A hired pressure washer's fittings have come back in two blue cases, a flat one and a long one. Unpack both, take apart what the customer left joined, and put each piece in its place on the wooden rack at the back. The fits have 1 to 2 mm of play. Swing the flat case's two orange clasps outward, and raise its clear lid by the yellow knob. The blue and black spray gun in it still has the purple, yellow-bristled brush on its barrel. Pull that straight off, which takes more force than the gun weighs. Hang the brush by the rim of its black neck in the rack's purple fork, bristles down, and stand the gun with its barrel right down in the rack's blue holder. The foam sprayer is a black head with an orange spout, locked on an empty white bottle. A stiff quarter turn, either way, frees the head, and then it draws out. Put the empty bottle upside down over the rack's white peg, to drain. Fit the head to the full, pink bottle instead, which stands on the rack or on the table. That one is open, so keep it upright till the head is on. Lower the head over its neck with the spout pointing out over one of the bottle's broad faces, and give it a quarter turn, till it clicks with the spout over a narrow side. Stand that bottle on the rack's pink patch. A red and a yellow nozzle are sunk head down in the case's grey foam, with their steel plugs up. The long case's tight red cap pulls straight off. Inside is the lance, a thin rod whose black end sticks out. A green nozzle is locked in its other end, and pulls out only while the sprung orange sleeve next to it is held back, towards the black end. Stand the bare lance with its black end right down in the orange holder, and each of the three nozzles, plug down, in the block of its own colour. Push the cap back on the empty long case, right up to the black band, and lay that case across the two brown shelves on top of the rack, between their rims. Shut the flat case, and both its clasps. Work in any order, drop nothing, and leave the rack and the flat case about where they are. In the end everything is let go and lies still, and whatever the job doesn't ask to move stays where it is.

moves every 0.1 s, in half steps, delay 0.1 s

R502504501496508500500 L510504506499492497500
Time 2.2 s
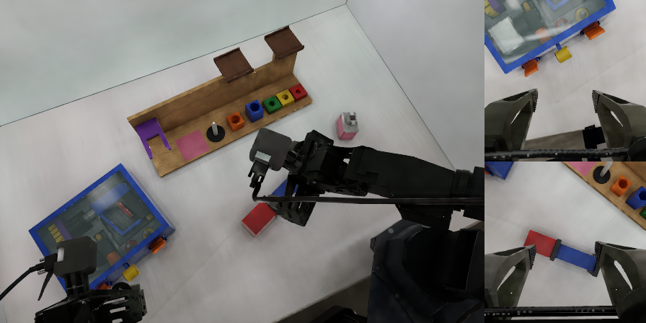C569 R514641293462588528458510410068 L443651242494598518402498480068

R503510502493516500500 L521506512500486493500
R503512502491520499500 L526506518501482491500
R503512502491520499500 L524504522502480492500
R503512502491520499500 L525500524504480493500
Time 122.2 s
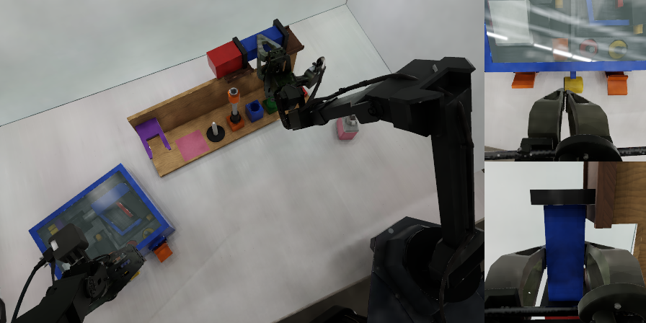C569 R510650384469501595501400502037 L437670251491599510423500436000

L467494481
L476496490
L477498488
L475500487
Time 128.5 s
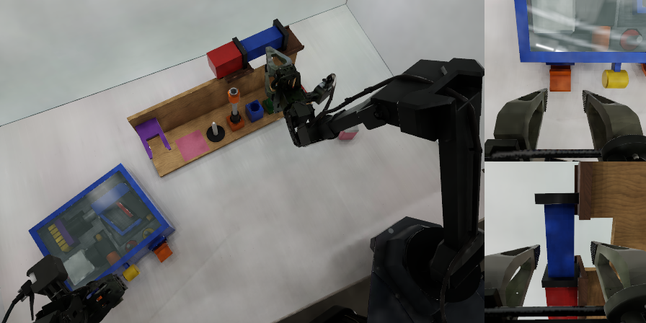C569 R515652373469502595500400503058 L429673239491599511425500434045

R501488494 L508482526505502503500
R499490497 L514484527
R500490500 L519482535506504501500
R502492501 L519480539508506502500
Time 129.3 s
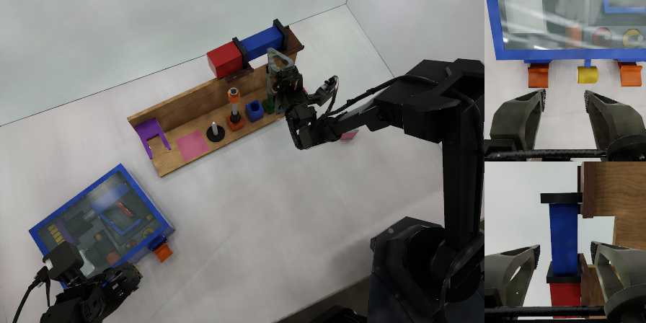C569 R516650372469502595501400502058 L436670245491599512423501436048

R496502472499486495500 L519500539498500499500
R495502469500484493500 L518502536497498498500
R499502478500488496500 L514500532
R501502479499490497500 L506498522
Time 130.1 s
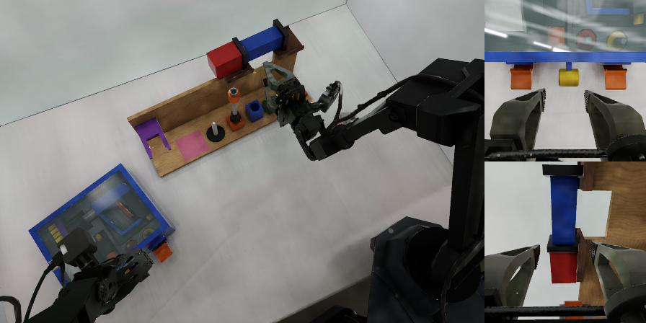C569 R513650362454504589496400503058 L441672250492599509424500435048

R499504471499486497500 L496494514
R498506473499488497500 L497496510
R496504472499488497500 L499496506
R497506470498488496500 L500498504
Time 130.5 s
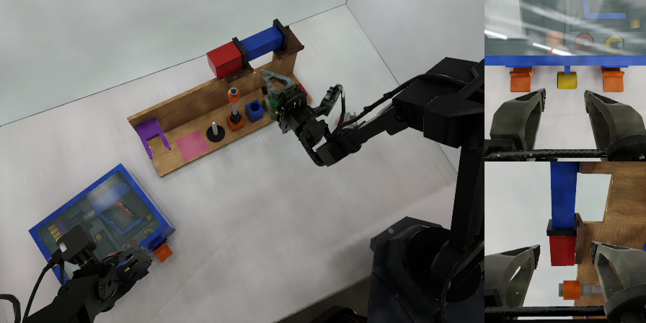C569 R511651356446505584494400503058 L440671251491599510424500435048

R495506469498488496500
R493506468497488498500
R493504468497486498500
R492506470498488496500
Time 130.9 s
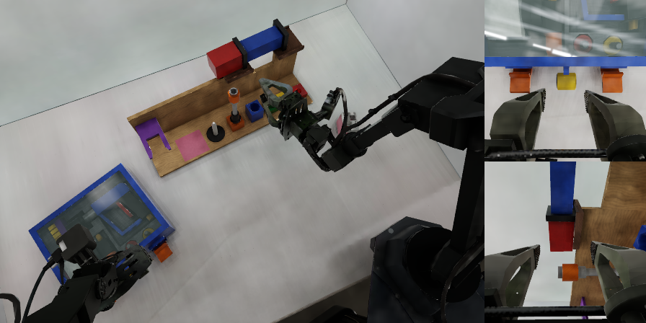C569 R510651351440507580492400503058 L440671251491599510424500435048

R493506473497488498500
R492508470497488498500
R490506466498486499500
R490508466497486498500
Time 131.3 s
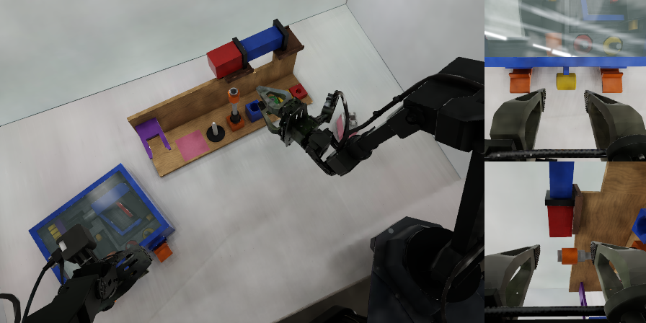C569 R509651346435508575491400504058 L440671251491599510424500435048

R488508465497486498500
R488508465497486498500
R489508468498486499500
R489508468497486498500
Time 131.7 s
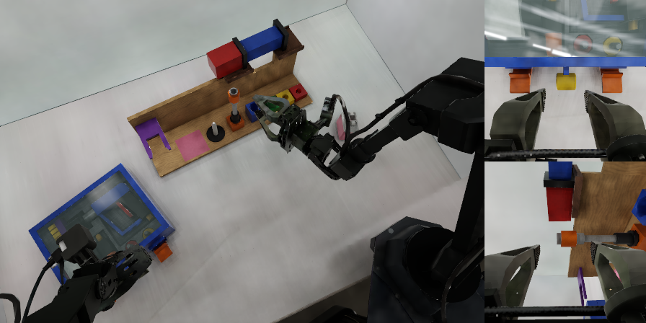C569 R506651340429509569491401504058 L440671251491599510424500435048

R488508465497486498500
R488508465497486498500
R487510464496486500500
R487510464496486500500
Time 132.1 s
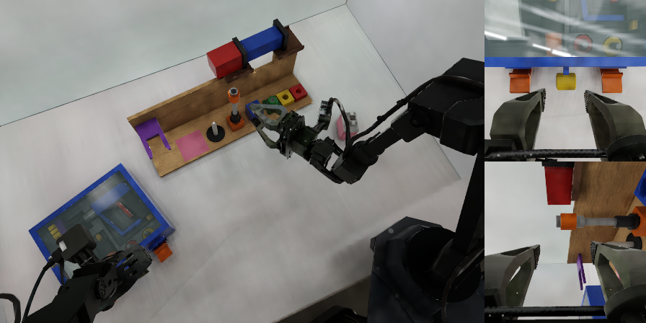C569 R504651335423510563490401504058 L440671251491599510424500435048

R488510462497486498500
R489508468498488499500
R489508468497486501486
R487508467497486501486
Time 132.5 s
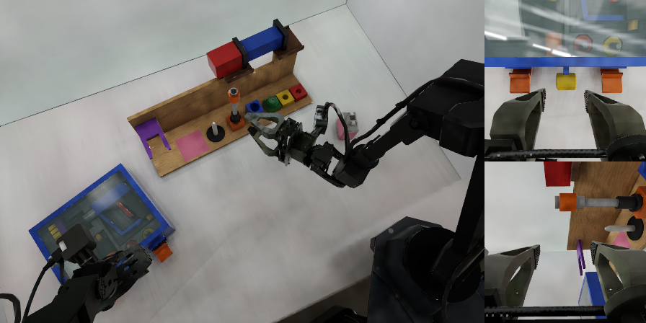C569 R502651329418510557490401504056 L440671251491599510424500435048

R488512465496486500492
R487512464496484500500
R487514464494484499500
R488514465495484497500
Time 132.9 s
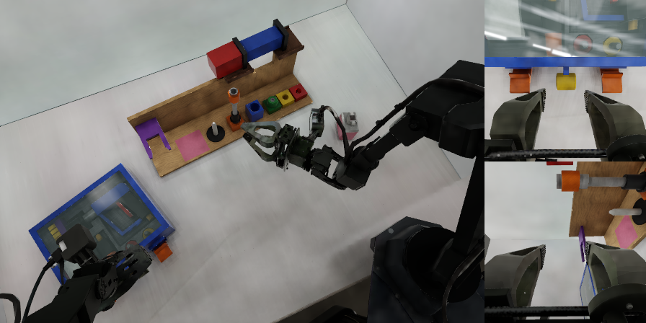C569 R499651324413509549491400503045 L440671251491599510424500435048

R491516472497488498500
R491516472497488498500
R489516468496486500500
R487518464494484499500
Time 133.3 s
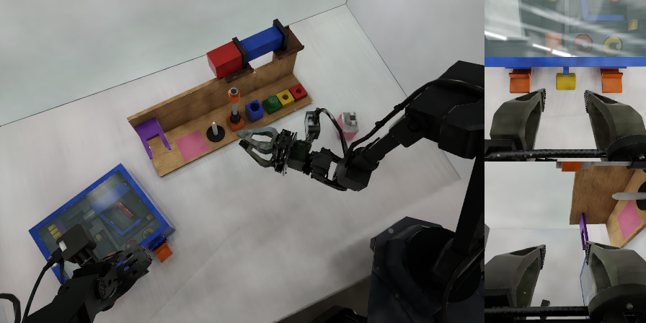C569 R497651320410509542492400503045 L440671251491599510424500435048

R485520463494484499500
R486520461494484499500
R487520467496484500500
R488520469496484500500
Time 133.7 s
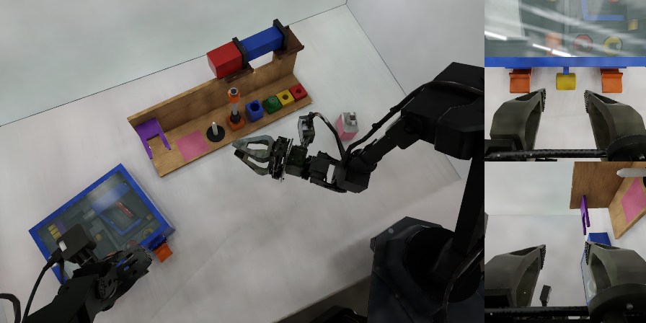C569 R495651314406509533492400504045 L440671251491599510424500435048

R488518474496486500500
R486516477497486501500
R485516479497486501500
R485516482497488501500
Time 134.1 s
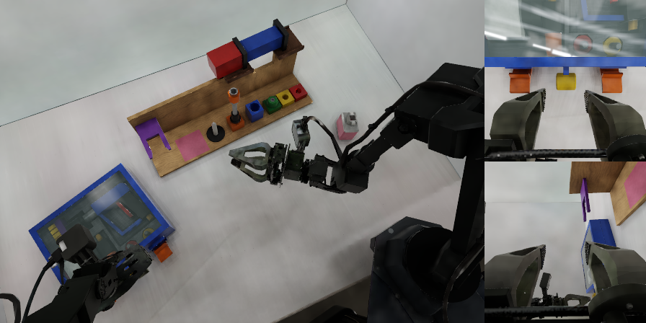C569 R493652309404508525493400504045 L440671251491599510424500435048

R486514485497490501500
R488514486497490501500
R488514486498490499500
R493514491498494499500
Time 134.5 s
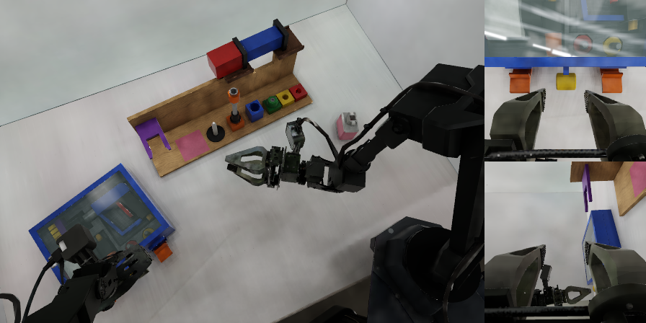C569 R491652306402507519494400504045 L440671251491599510424500435048

R492516493498494499500
R492516493497492501500
R491514492499492502500
R490514494499492502500
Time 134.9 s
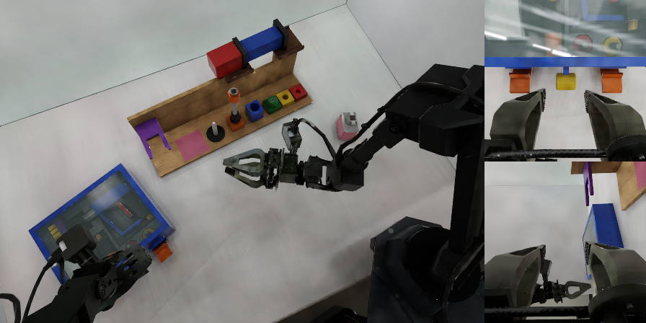C569 R490652305401506515495400503045 L440671251491599510424500435048

R490512494499492502500
R490514494500492500500
R492514493498492499500
R492514493497492501500
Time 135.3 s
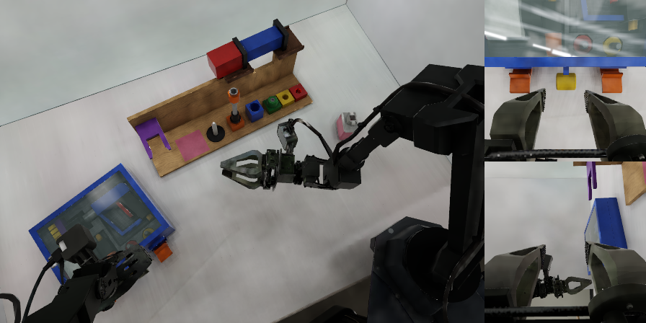C569 R488652303401504510496400502045 L440671251491599510424500435048

R492516493497492501500
R491514495499492502500
R491514495499492502500
R492514498
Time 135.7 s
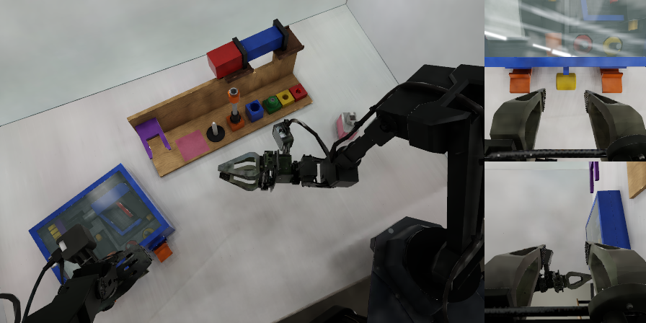C569 R487652302400502505498400502045 L440671251491599510424500435048

R496514500
R497514501
R497512501
R499512502
R497512501
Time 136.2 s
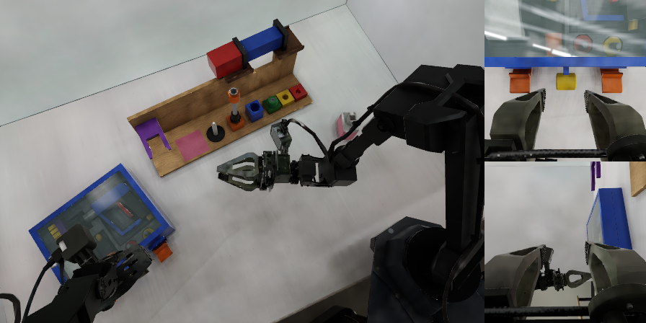C569 R486652301400502503498400502045 L440671251491599510424500435048

R500510500
R500506500
hold
hold
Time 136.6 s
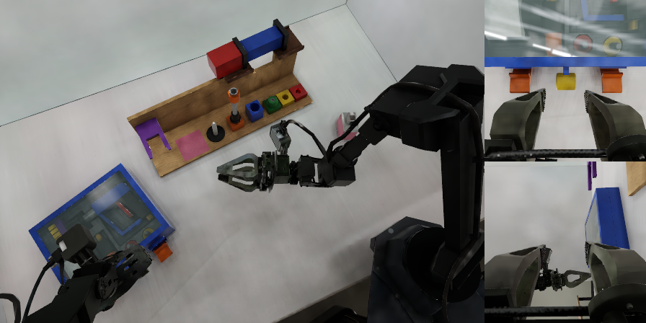C569 R486654301400502503498400503045 L440671251491599510424500435048

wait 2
L499510502
L496524502
L494532506
L493534503
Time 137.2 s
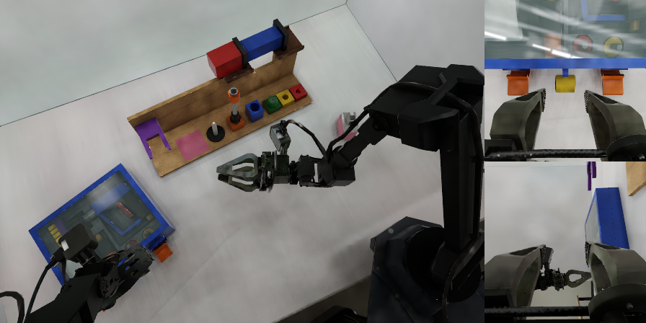C569 R486654301400502503498400503045 L440673252491599510424500435048

L495534504
L492532505
L493524503
L493518503
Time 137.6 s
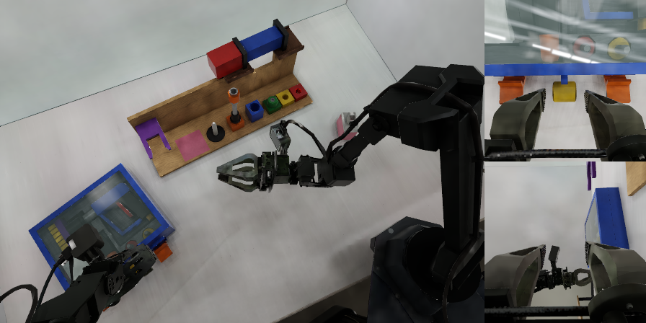C569 R486654301400502503498400503045 L440679252491599510423500436048

L493508503
L493504503
L495500501
L495500501
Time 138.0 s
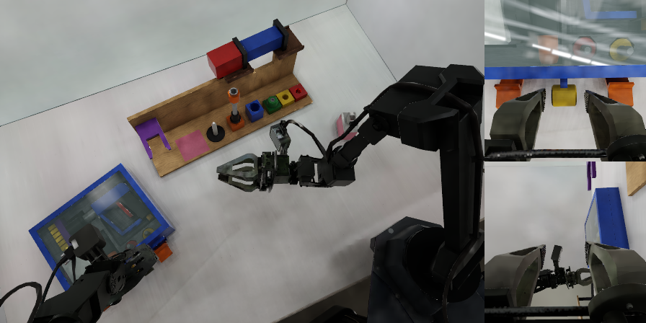C569 R486654301400502503498400503045 L440680253491599510423500436048

L496500500
L495498501
L496500500500500500460
L497500501500500500460
L499500502500500500467
L500500500500500500474
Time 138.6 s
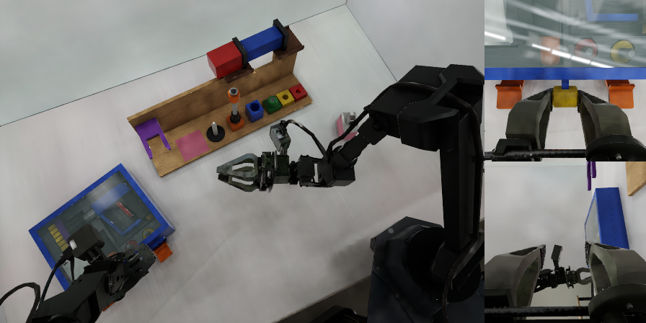C569 R486654301400502503498400503045 L439680253491599510424500435028

L500500500499500502474
L499500502500502500474
L498488503502500501490
L495476504502500504490
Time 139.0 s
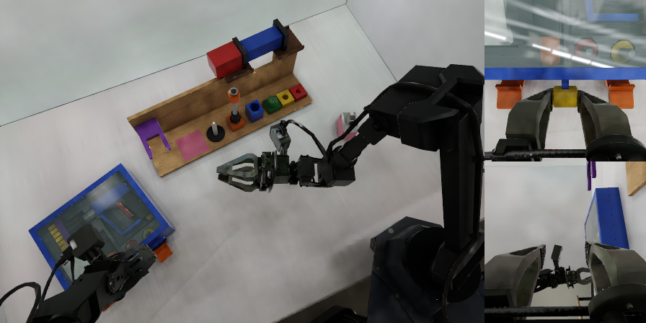C569 R486654301400502503498400503045 L439680253491599510424500435028

L497472505
L496466507507502504490
L495462509507502504490
L495460509507500504490
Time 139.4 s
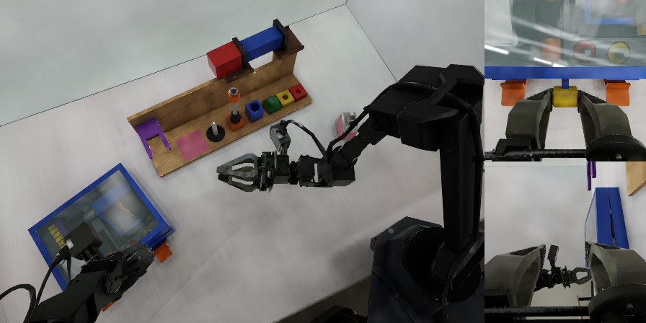C569 R486654301400502503498400503045 L439677253490599511424500435028

L496466507507500504490
L495468509506500506490
L495464509506500506490
L495460509506500506490
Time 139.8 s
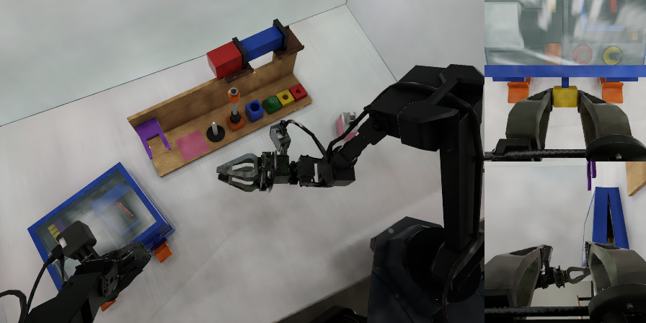C569 R486654301400502503498400503045 L438672254488598514424500435028

L494460510507500504490
L495470509505500503490
L495472509505500503490
L493466512507500504490
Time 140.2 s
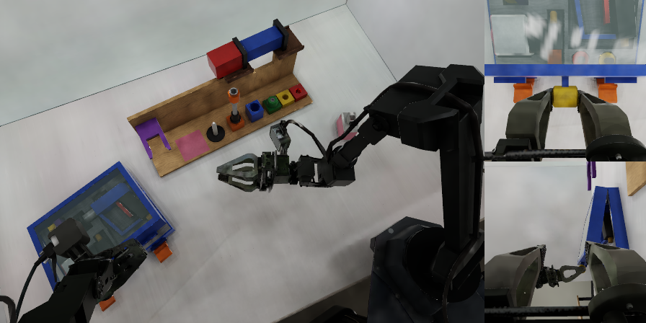C569 R486654301400502503498400503045 L437667255486598516424500435028

L492462514507500504490
L492460514507502504490
L493464512507500504490
L492464514507500504490
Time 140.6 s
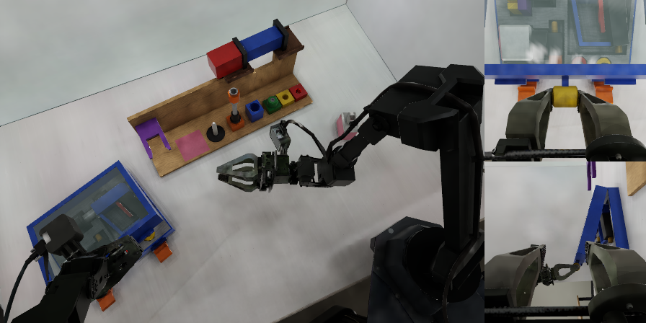C569 R486654301400502503498400503045 L436662257484597518424500435028

L491464515506500506490
L490462517506500506490
L487462518507500504490
L490464517507500504490
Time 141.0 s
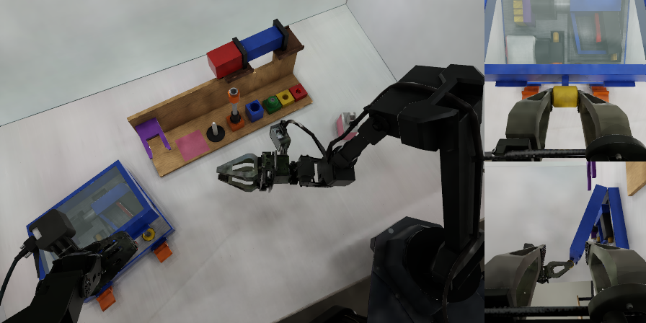C569 R486654301400502503498400503045 L434658259482596521424500435028

L488466516507500504490
L486464520509500505490
L484464519508502507490
L483460520508500507490
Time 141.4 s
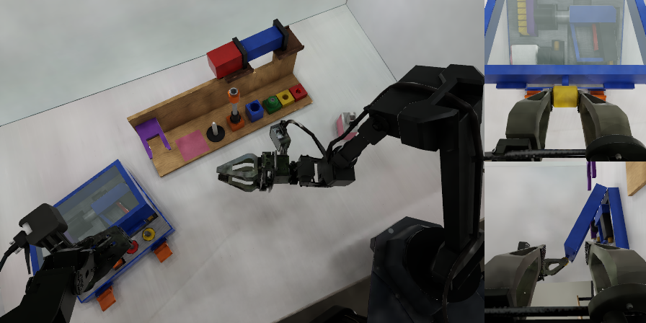C569 R486654301400502503498400503045 L432654261480595523424500435028

L484464519507500504490
L483466520507500504490
L482464522507500504490
L481464524508500507490
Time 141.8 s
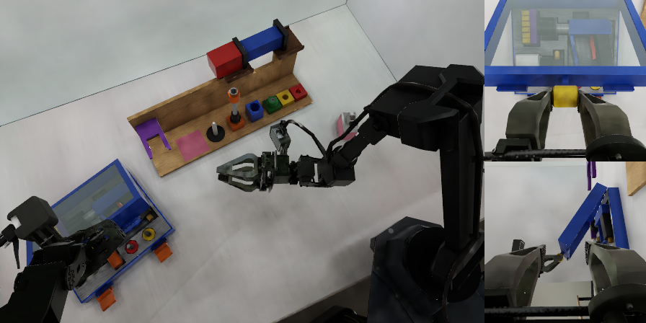C569 R486654301400502503498400503045 L430649263478594525424500435028

L481464524508500507490
L482468522508502507490
L482470522508502507490
L479470523509502505490
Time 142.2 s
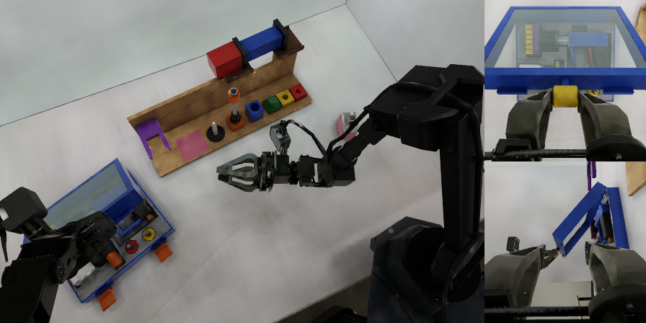C569 R486654301400502503498400503045 L428645266476593528424500434028

L479466527508502507490
L477468526508500507490
L481472524507500504490
L482474522505500503490
